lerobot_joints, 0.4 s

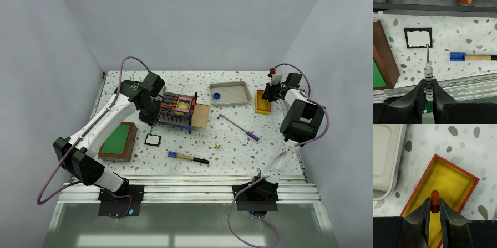R joints -22 125 93 -17 -29 -30, 525 -448 56, 70 22 -67, 31 -95 0, 13. L joints -31 90 91 -75 -5 -20, 259 154 205, 29 -5 -96, -18 -98 0, 11. Camera -113 11 860, 49 0 -87, 0 -100 0
{"right_j1.pos": -22.5, "right_j2.pos": 125.5, "right_j3.pos": 93.1, "right_j4.pos": -17.2, "right_j5.pos": -29.3, "right_j6.pos": -29.6, "right_grip.pos": 15, "left_j1.pos": -31.0, "left_j2.pos": 90.0, "left_j3.pos": 90.9, "left_j4.pos": -74.8, "left_j5.pos": -5.0, "left_j6.pos": -20.3, "left_grip.pos": 12}

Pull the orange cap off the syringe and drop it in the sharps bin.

{"right_j1.pos": -22.4, "right_j2.pos": 125.3, "right_j3.pos": 92.8, "right_j4.pos": -16.8, "right_j5.pos": -29.2, "right_j6.pos": -29.4, "right_grip.pos": 0, "left_j1.pos": -31.0, "left_j2.pos": 90.0, "left_j3.pos": 90.9, "left_j4.pos": -75.1, "left_j5.pos": -5.7, "left_j6.pos": -20.4, "left_grip.pos": 0}
